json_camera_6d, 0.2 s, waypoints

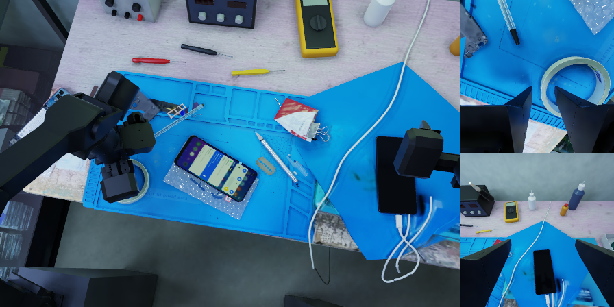R 315 -29 588, 10 -58 81, 99 14 -3, 86. L -220 13 849, 0 26 97, 28 93 -25, 30. Camera 848, 0 -27 -96
{"right": {"position": [0.315, -0.029, 0.588], "rotation": [0.096, -0.805, -0.585, 0.990, 0.139, -0.029], "gripper": 0.086}, "left": {"position": [-0.220, 0.013, 0.849], "rotation": [0.960, -0.272, 0.072, 0.281, 0.927, -0.249], "gripper": 0.030}}

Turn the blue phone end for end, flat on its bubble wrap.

{"right": {"position": [0.315, -0.029, 0.588], "rotation": [0.096, -0.805, -0.585, 0.990, 0.139, -0.029], "gripper": 0.086}, "left": {"position": [-0.220, 0.009, 0.833], "rotation": [0.961, -0.269, 0.071, 0.278, 0.928, -0.249], "gripper": 0.030}}
